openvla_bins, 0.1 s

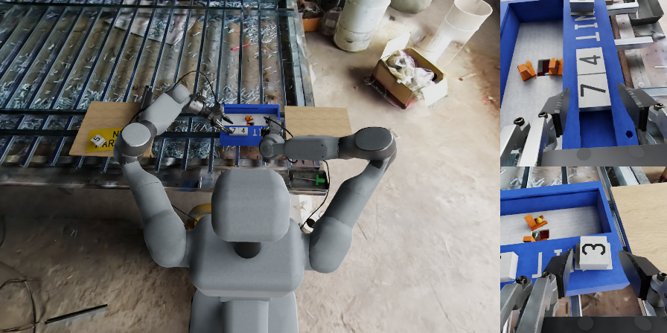R 102 -175 1289, 9 -32 94, 99 13 -5, 53. L -90 -186 1318, 69 37 62, 0 86 -52, 52. Camera 1206, 3 -51 -86

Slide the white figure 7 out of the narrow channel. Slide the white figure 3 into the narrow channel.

129 128 134 128 128 128 132 129 129 130 128 128 128 131
